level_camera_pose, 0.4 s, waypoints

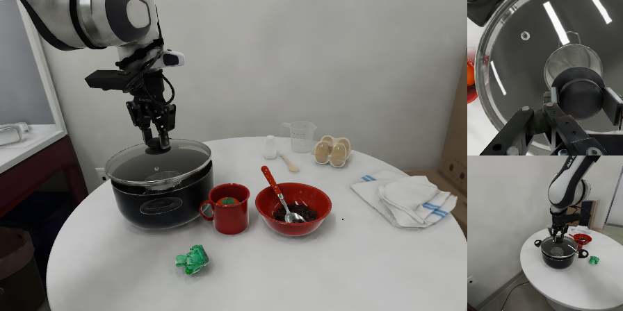R -195 252 649, 0 100 -2, -83 1 55, 45. Camera 429, -3 42 91, 100 6 0
R451563412500600498417501555045

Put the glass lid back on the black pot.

R451567413500600500417500555005
